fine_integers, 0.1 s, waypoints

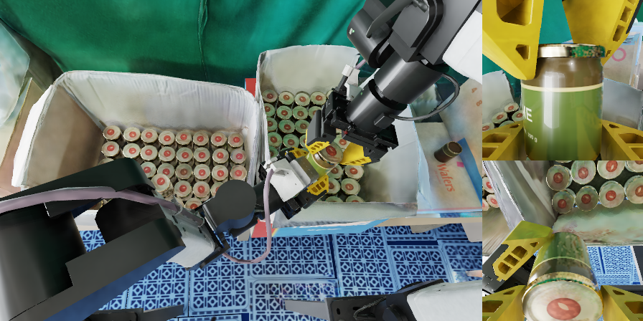R 258 -165 510, -10 27 -96, -28 -93 -23, 49. L 254 -150 458, 50 -87 3, -86 -50 -7, 47. Camera 53 5 888, 46 -5 -89, -5 -100 3
25834,-16506,50985,-28541,3882,1962,4877,25358,-14959,45756,15352,-9585,16536,4675

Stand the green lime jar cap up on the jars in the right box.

25834,-16618,50856,-28601,3623,2027,4195,25668,-14832,46037,15424,-9286,16747,179
